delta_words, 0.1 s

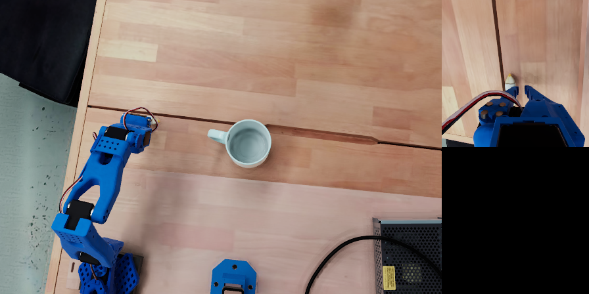R -205 823 139, 5 97 24, -21 24 -95, 9. Camera 853, -8 99 12, 100 8 0

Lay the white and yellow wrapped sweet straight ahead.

R left 6 up 14 near 4 tipaway 6 tipright 1 open 19
